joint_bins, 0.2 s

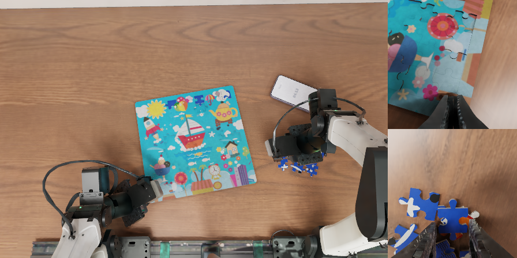R joints -1 99 46 -36 -11 -103, 260 -224 17, 2 19 -98, 98 19 5, 30. L joints 2 55 4 -21 38 61, 138 157 20, 28 -60 -75, -90 -43 1, 0. Camera 27 30 890, 33 1 -95, 0 -100 -2

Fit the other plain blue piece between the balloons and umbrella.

128 126 128 128 128 128 61 129 128 128 128 128 128 0
